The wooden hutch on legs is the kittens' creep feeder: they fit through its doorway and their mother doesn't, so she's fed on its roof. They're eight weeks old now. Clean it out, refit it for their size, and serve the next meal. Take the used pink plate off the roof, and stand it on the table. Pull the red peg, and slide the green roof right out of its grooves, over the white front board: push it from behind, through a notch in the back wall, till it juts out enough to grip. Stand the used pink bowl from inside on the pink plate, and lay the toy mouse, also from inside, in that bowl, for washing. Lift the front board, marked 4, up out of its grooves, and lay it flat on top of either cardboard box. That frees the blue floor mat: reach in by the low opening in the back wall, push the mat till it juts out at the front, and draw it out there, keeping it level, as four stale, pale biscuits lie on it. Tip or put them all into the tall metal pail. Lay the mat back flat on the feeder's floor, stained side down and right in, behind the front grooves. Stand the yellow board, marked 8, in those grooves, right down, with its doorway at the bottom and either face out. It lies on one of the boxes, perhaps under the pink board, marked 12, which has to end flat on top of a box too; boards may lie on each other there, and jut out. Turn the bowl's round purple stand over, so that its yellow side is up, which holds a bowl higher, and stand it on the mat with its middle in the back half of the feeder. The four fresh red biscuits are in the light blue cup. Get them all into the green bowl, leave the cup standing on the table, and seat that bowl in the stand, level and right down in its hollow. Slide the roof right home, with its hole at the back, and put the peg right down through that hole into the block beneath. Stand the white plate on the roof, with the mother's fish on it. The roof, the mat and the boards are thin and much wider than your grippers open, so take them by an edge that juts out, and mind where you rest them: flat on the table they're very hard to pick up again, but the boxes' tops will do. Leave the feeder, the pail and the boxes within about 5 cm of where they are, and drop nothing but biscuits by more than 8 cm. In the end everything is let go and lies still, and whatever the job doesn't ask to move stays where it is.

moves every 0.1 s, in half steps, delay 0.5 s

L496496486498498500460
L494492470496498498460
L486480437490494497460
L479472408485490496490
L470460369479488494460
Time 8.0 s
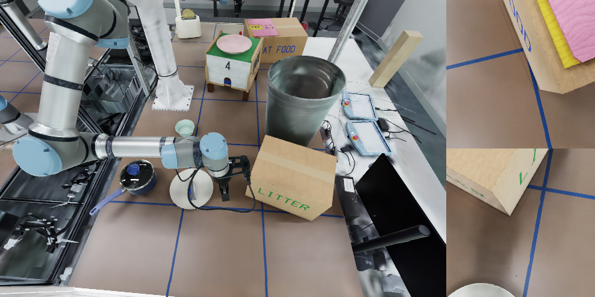C555 R501692333506600501513501401088 L536693741508600501470503405088

L464450337473484495467
L458442316469482496479
L456436300467482496479
L453432294468482498491
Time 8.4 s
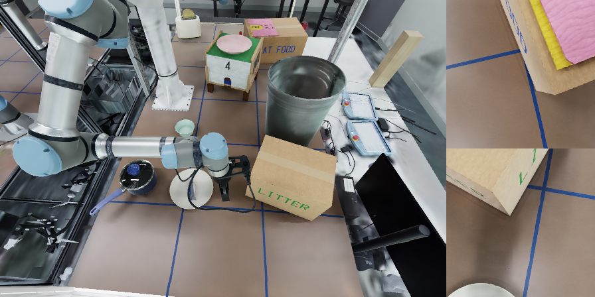C555 R501692333506600501513501401088 L535692738509600499471502404066

L453430290466482498500
L453430290466482500500
L452428288466482502500
L454428288466482504500
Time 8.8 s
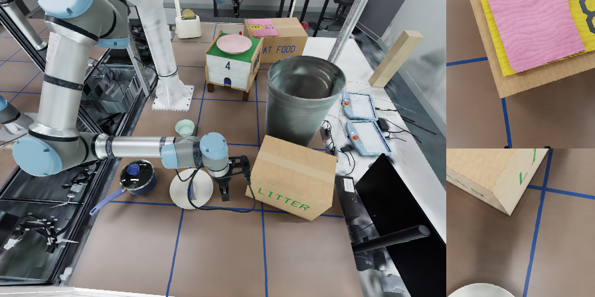C555 R501692333506600501513501401088 L532687720511599490477493403031

L454428288466484504500
L456428288466484506500
L456426288464484506500
L458428287465484508500
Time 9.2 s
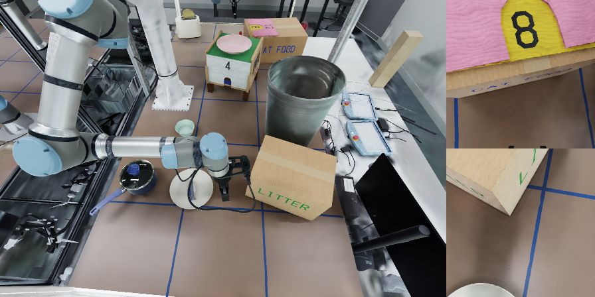C555 R501692333506600501513501401088 L527679695514596477484479403026

L460428287465486510500
L460432285463486510500
L462434285463486510500
L464442285461486513500
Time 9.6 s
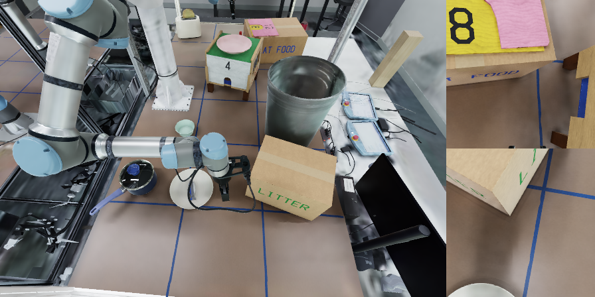C555 R501692333506600501513501401088 L522670670515593465492466406026

L466448283461484513500
L472464298461486513500
L478480313463486512500
L484496353469488510500
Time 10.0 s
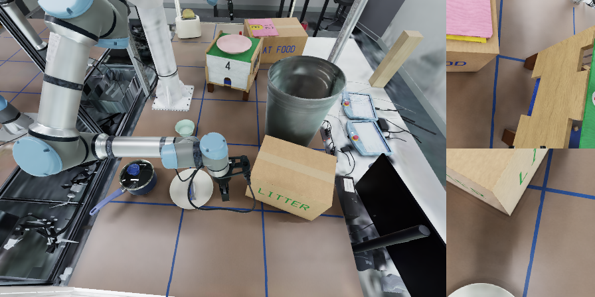C555 R501692333506600501513501401088 L517662644514587453499452412026

L490508386477490509500
L495510426485494506500
L498508454491496505500
L499504476494498503500
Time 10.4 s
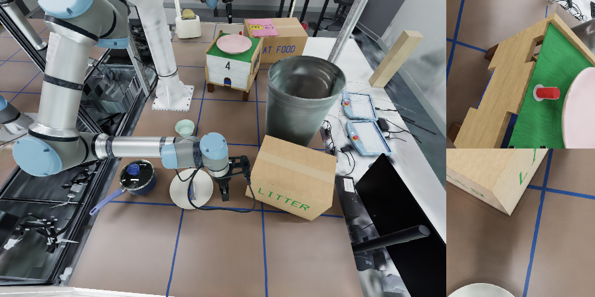C555 R501692333506600501513501401088 L514656619513579441507439421026

L501502488
L499502494
hold
hold
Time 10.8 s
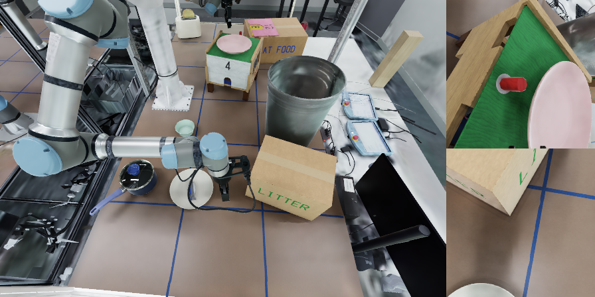C555 R501692333506600501513501401088 L512656604513573433512432428026

hold
hold
L503514490
L506526479
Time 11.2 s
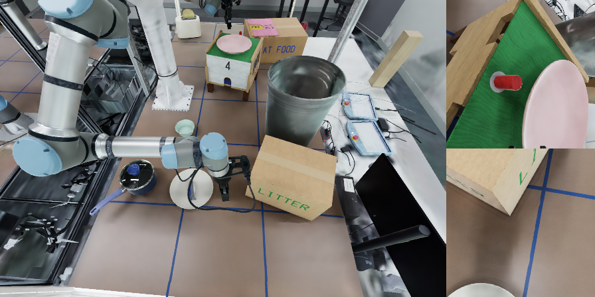C555 R501692333506600501513501401088 L512656602513572432513431429026

L509546461
L512562446
L511564442
L511560444
L507542459500500500474
L505526473500500500474
L502514486500500500474
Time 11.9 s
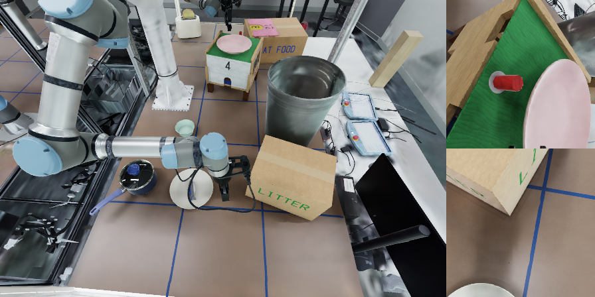C555 R501692333506600501513501401088 L513659599513572432514430429026

L501508492
L502504496500500500488
L500502498500500500495
L500502500500500500495
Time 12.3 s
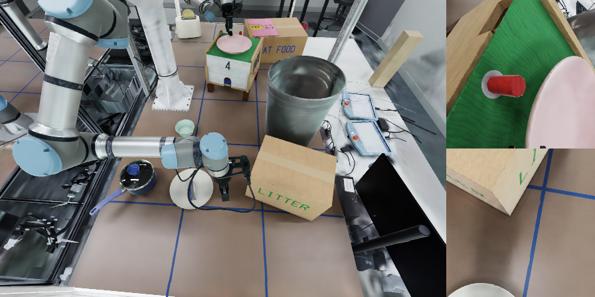C555 R501692333506600501513501401088 L514666594513572432514430429026

L500500502500500500495
hold
L500484502
L500468502
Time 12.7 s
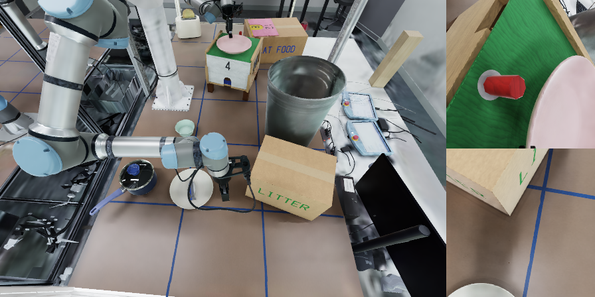C555 R501692333506600501513501401088 L514667592513572432513430430005

L500432502
L500398502500496500495
L500380520498472502495
L501372538497448504495
L501390572497422508495
L502410600495402511495
L498440621497394510495
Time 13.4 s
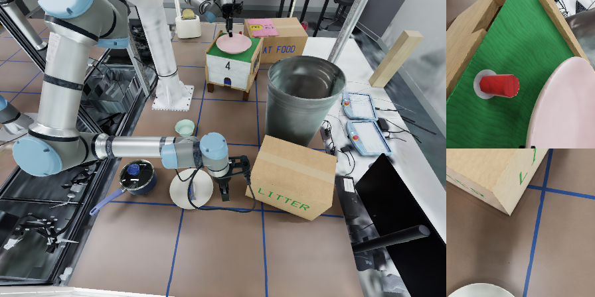C555 R501692333506600501513501401088 L514664592513572432514430429005

L496464633497392510495
L493486640499396510495
L489500642499400508495
L485516643501404508495
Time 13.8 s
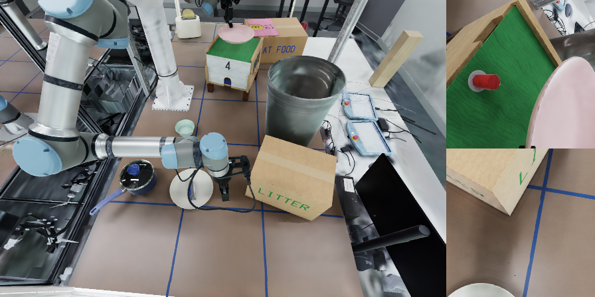C555 R501692333506600501513501401088 L514651595524572434527430434005

L481528645501406506495
L471546646503408506495
L463562645505410505495
L454584636507416505495
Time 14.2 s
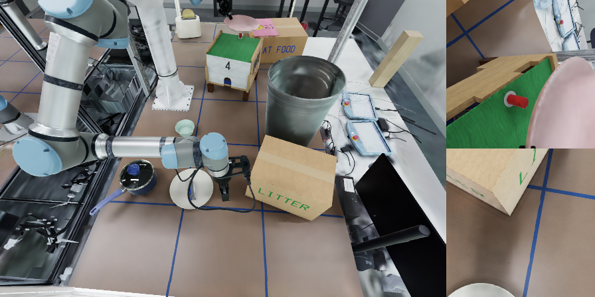C555 R501692333506600501513501401088 L514646610546573450556432453005

L447602625509424505495
L435624613511430505495
L426642604511436505495
L415660595511440505495
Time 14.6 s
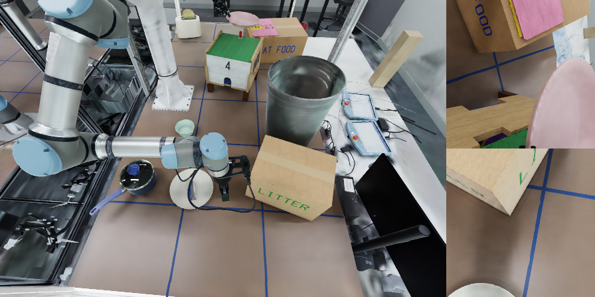C555 R501692333506600501513501401088 L512650628560575472573434479005

L406672592510444503495
L400680587510448501495
L395684581508450499495
L392688575508450497495
